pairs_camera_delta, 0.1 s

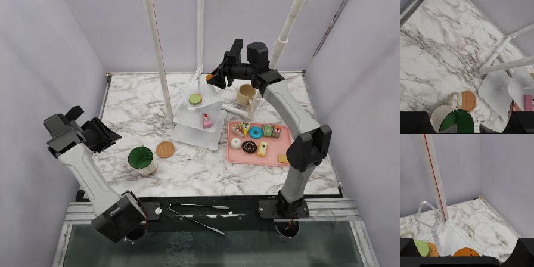R 46 -214 859, -91 -17 38, 35 -80 48, 42. L -308 24 809, 22 -26 94, 77 -55 -33, 32. Camera 961, 0 -49 -87

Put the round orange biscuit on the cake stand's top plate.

R: position x=-17 y=+0 z=+21 rotation rx=-0.4 ry=-0.2 rz=+0.2 grip=-6 | L: position x=+0 y=+0 z=+0 rotation rx=+0.1 ry=+0.0 rz=+0.1 grip=+1
